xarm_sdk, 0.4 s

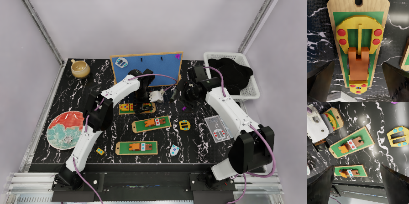R 315 -158 171, 37 26 -89, -33 -86 -39, 78. L 395 44 25, -1 -12 -99, -100 -7 1, 84. Camera -124 -21 889, 54 -2 -84, 0 -100 2
right.set_servo_cartesian([314.7, -158.2, 171.5, -156.5, -13.5, -26.8])
right.set_gripper_position(788)
left.set_servo_cartesian([395.4, 44.1, 25.3, 179.2, -6.6, -85.8])
left.set_gripper_position(845)

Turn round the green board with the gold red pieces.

right.set_servo_cartesian([314.8, -158.2, 171.5, -156.4, -13.5, -26.8])
right.set_gripper_position(789)
left.set_servo_cartesian([394.5, 42.6, 22.8, 178.9, -6.7, -86.3])
left.set_gripper_position(849)
